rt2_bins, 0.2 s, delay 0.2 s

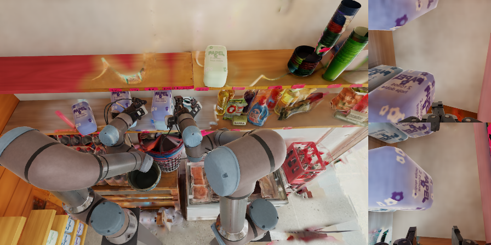R 540 31 272, 91 22 -34, 35 -2 93, 47. L 542 201 277, 88 -34 -33, 35 -2 94, 0. Camera -160 0 1096, 57 0 -82, -2 -100 -1

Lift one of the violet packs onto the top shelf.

0 130 129 127 128 127 128 117 129 129 127 128 127 128 255
